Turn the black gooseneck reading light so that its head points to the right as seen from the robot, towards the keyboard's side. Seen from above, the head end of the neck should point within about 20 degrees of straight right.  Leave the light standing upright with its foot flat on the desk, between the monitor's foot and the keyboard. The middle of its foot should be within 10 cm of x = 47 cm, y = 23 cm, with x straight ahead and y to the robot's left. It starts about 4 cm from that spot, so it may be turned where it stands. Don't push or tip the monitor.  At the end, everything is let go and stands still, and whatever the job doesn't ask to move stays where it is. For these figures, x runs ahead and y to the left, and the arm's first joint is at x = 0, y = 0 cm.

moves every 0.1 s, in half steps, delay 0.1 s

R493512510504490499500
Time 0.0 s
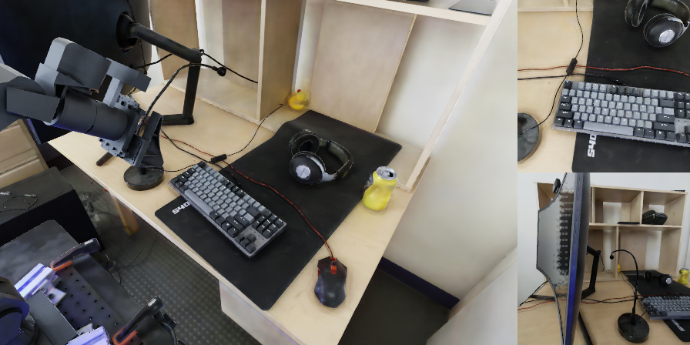C541 R446594370545566560579501439073

R488524519507480498500
R474548524508468500500
R459576525506458503500
R455588526506452506500
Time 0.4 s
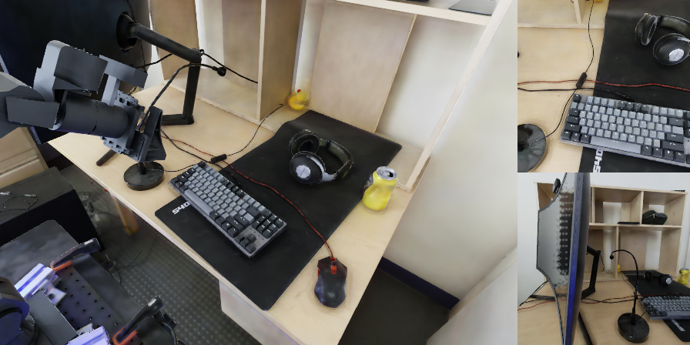C541 R446593375543558569584503446073

R452588526507450504500
R452582526509450503500
R449582526509448503500
R451584525507448504500
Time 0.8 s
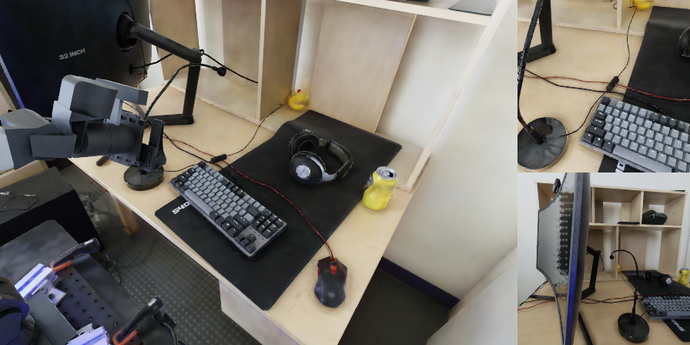C541 R441603382525549584595505469073

R451590525506448503500
R449600523504448504500
R448600522503448506500
R448598519503448506500
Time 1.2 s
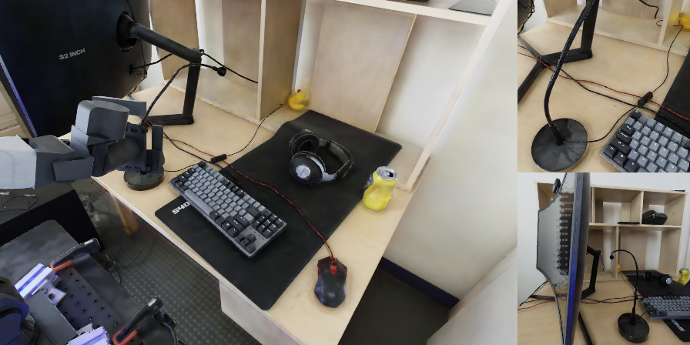C541 R437610388507541591600503491073

R448594519506448506500
R456576505503464506500
R458574501500466506500
R462566502501468504500
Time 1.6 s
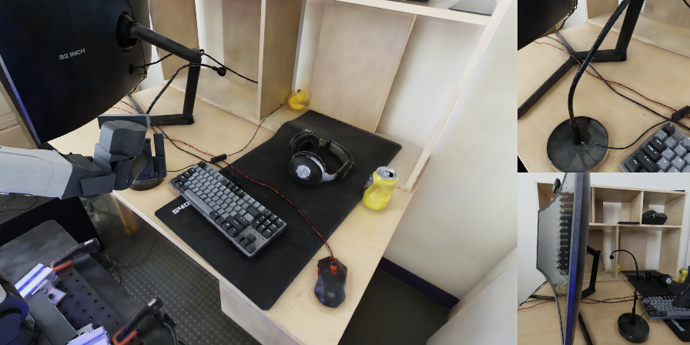C541 R432618393488535593599502512073

R465570505501468504500
R467562496497476506500
R469558492496478507500
R470552493497480506500
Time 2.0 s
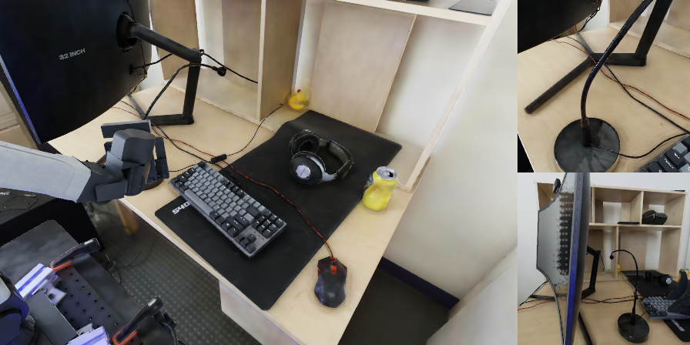C541 R430622396476531592597501525073

R472552495497482506500
R473550493499484504500
R476548493499484504500
R474552492496484504500
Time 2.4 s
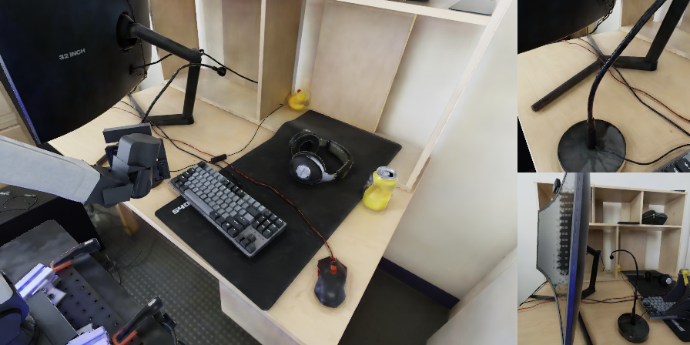C541 R429625398470528591595499532073

R473552491494484506500
R479542490496488504500
R481534490496492504500
R484530490496494504500
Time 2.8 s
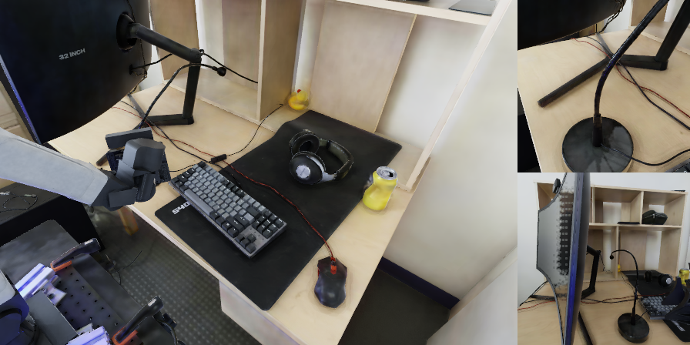C541 R427628399465527590593499537073

R486530489494496506500
R486532489493496504500
R487532487493496504500
R487528487493496504500
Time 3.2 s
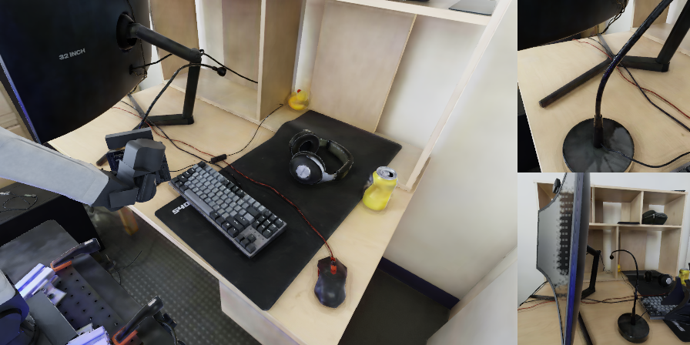C541 R427628399464527589593499537073

R489522489496498504500
R493514493
R496506496
hold
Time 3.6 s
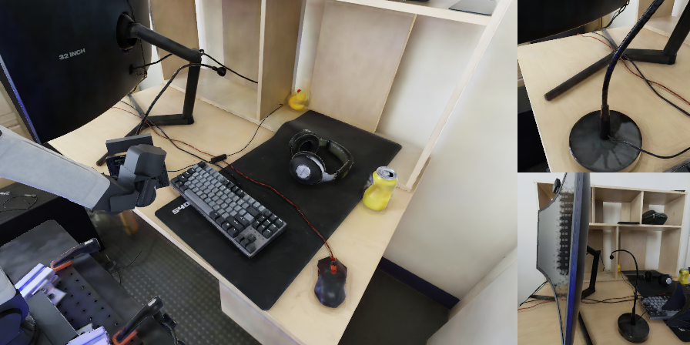C541 R425632397463529588592502538073

hold
hold
R489500528501494501500
R478504557501490501500
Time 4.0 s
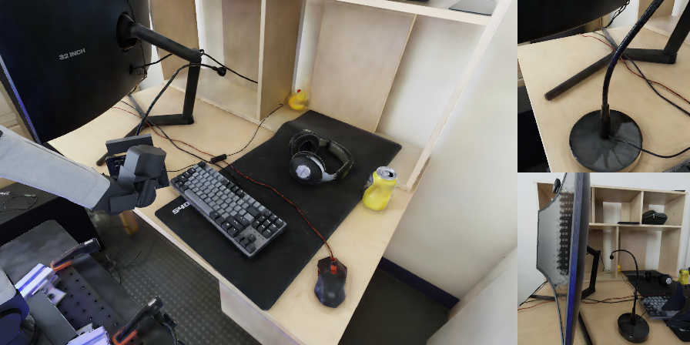C541 R425632397462528588592501539073

R470506580503484503494
R476496591507484501494
R490488574506490500500
R488490564504492501495
